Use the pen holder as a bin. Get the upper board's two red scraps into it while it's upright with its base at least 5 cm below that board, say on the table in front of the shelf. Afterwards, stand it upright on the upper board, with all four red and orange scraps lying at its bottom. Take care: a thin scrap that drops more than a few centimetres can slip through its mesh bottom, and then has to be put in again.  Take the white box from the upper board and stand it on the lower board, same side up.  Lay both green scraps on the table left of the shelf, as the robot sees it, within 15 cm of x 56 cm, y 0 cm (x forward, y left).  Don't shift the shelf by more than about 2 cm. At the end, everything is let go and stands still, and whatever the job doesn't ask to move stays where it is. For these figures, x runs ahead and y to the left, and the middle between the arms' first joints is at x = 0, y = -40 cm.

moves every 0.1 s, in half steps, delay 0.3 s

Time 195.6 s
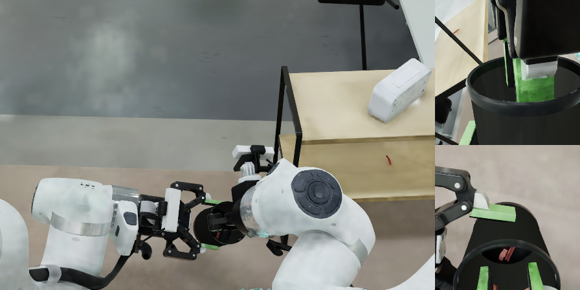C545 R505718413468582547593519531036e607636305 L504725417593535509491547412080e406638318

R538424460502502500500
R561438475508508498490
R568484505512512495490
R560520529516514495493
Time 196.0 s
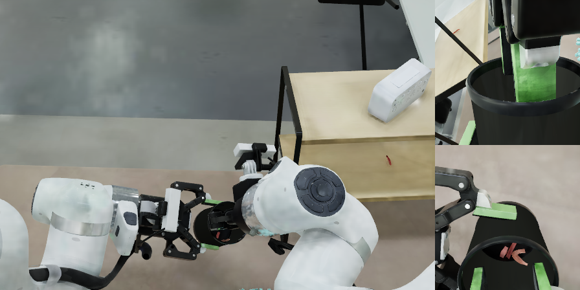C545 R508710410467582547593520531042e611636302 L504725417593535509491547412080e406638318

R556510529516514497500
R563506527516514495500
R563508527516514495500
R559508527516514497500
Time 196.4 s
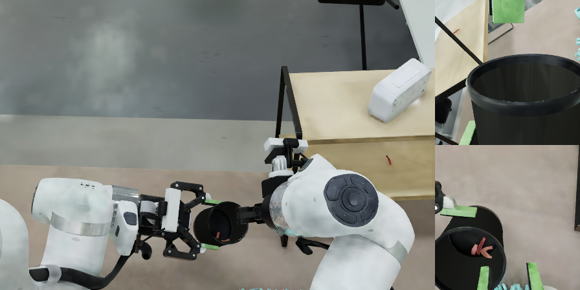C545 R520708412473578556596515524032e618637295 L504725417593535509491547412080e406638318

R557510527516514497500
R559510527516514495500
R559508527518514495500
R559508527516514497500
